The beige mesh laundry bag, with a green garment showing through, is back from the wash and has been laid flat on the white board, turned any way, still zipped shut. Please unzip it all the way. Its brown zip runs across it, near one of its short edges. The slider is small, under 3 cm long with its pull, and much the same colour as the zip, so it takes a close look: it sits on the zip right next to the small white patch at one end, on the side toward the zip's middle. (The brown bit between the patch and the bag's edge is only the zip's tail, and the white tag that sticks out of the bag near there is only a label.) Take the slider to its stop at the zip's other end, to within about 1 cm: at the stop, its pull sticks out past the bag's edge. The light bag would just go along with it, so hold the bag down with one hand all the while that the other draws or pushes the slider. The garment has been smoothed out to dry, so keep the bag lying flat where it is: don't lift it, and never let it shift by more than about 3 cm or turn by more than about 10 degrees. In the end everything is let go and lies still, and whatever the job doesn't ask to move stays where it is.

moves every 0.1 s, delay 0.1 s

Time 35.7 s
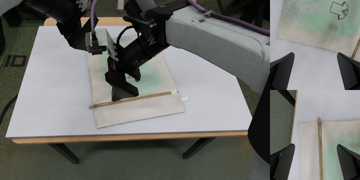C559 R488610316427566482483508598086 L468606356555579528550496413087

done
